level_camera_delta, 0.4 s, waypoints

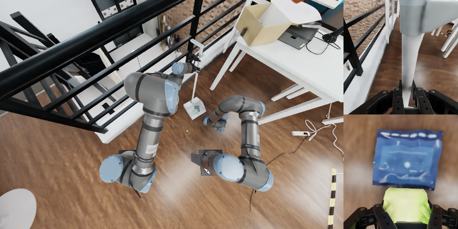R 547 1309 329, 0 100 0, 62 0 79, 71. L 230 708 676, 64 56 53, 70 -14 -70, 21. Camera 1322, 0 94 33, 100 0 0

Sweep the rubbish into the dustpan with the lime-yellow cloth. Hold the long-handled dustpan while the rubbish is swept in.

R468501512500515500490 L500500500500500500480
